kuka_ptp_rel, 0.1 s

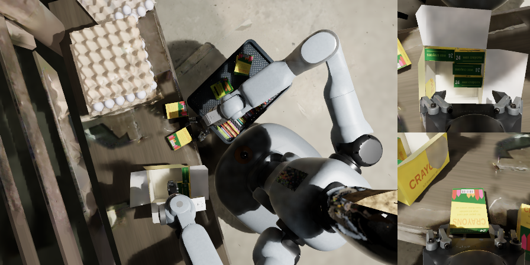R joints -145 -62 83 104 95 -13 4, 475 99 22, 26 64 -73, 93 -37 0, 66. L joints 74 59 -30 -121 -28 -14 50, 362 329 166, 12 12 -99, -71 70 0, 86. Camera 404 111 1242, 3 -4 -100, -78 -63 0

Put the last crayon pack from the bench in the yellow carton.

R: PTP_REL {A1 0.55, A2 0.40, A3 0.12, A4 0.42, A5 0.15, A6 -0.25, A7 -0.18}
R: GRIP(50.3)
L: PTP_REL {A1 0.43, A2 0.03, A3 -0.70, A4 2.54, A5 -5.59, A6 0.08, A7 2.00}
L: GRIP(86.3)
